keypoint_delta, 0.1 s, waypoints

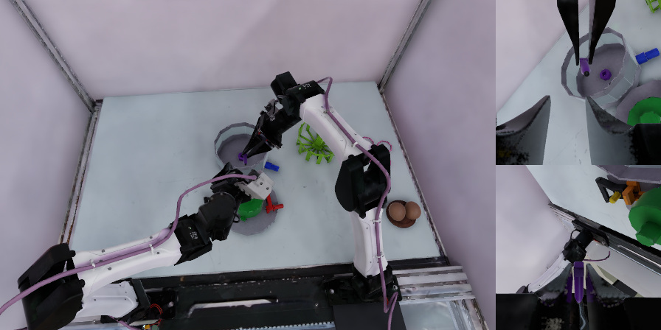R -9 725 453, -71 68 -15, 69 64 -34, 9. L -45 691 376, 30 15 94, 68 65 -32, 32. Camera 923, -1 87 49, 100 1 0

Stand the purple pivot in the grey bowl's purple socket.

R491496502502501498488490505 L506507506505503498499497501
